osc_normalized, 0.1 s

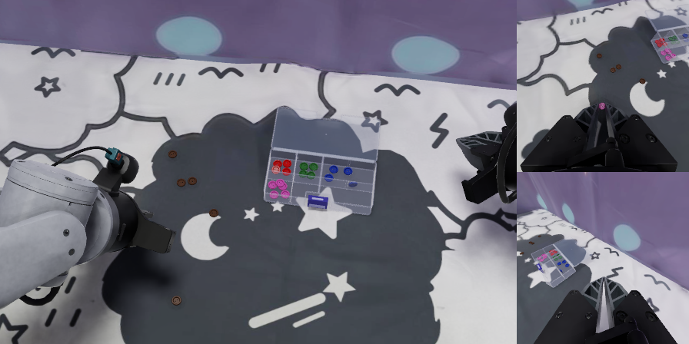R 574 -265 73, 62 48 -62, 61 -79 0, 0. L 477 112 12, 45 -15 -88, -31 -95 0, 10. Camera 89 -54 842, 49 3 -87, 6 -100 0

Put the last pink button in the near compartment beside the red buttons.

[0.000, 0.000, 0.000, 0.000, 0.000, 0.000, 1.00, 0.001, 0.001, 0.006, 0.000, 0.000, 0.000, 0.95]
